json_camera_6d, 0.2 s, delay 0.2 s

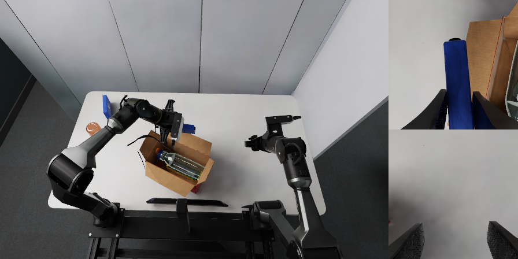R 255 41 809, -2 -4 100, 100 -5 2, 60. L -60 -14 855, 53 24 82, -14 97 -19, 21. Camera 978, 0 -51 -86
{"right": {"position": [0.255, 0.041, 0.809], "rotation": [-0.048, -0.998, -0.045, 0.999, -0.049, 0.020], "gripper": 0.060}, "left": {"position": [-0.060, -0.014, 0.855], "rotation": [0.838, 0.011, -0.546, -0.139, 0.971, -0.193], "gripper": 0.021}}

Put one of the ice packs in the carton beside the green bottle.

{"right": {"position": [0.255, 0.041, 0.809], "rotation": [-0.049, -0.998, -0.044, 0.999, -0.049, 0.019], "gripper": 0.060}, "left": {"position": [-0.046, 0.033, 0.848], "rotation": [0.783, 0.136, -0.607, -0.314, 0.929, -0.196], "gripper": 0.011}}
